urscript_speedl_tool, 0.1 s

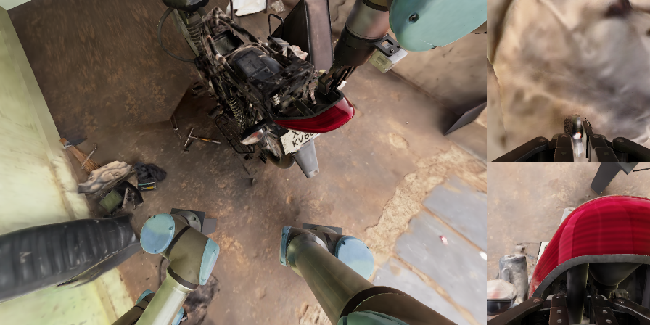R 225 379 344, 0 100 0, -81 0 -59, 20. L -433 1184 -539, 0 100 0, 97 0 24, 14. Camera 1220, -5 94 33, 100 5 0

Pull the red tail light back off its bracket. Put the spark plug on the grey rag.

speedl(in_tool([0.000, 0.000, 0.000, 0.00, 0.00, 0.00]), a=5) # right
rq_move(255) # right
speedl(in_tool([0.002, -0.001, 0.012, 0.05, 0.02, -0.01]), a=5) # left
rq_move(163) # left
